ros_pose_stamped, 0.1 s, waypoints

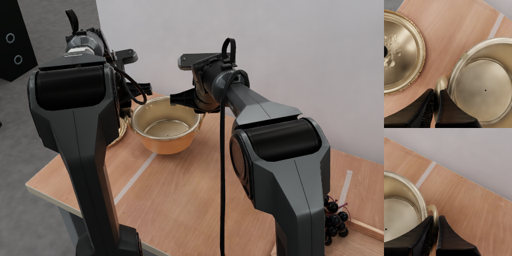R 402 199 129, 51 29 -81, 52 -85 1, 6. L 310 363 116, 34 3 -94, 54 -82 17, 8. Camera -193 -101 651, 65 37 -66, 49 -87 0
right_pose: {position: {x: 0.4024, y: 0.1986, z: 0.1292}, orientation: {x: -0.915, y: -0.259, z: -0.298, w: 0.076}}
right_gripper: {position: 0.0060}
left_pose: {position: {x: 0.3098, y: 0.3633, z: 0.1160}, orientation: {x: 0.940, y: 0.294, z: 0.172, w: 0.038}}
left_gripper: {position: 0.0082}

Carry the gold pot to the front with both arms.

right_pose: {position: {x: 0.3716, y: 0.1755, z: 0.1378}, orientation: {x: -0.919, y: -0.226, z: -0.314, w: 0.070}}
right_gripper: {position: 0.0000}
left_pose: {position: {x: 0.2884, y: 0.3452, z: 0.1241}, orientation: {x: 0.948, y: 0.259, z: 0.180, w: 0.043}}
left_gripper: {position: 0.0000}
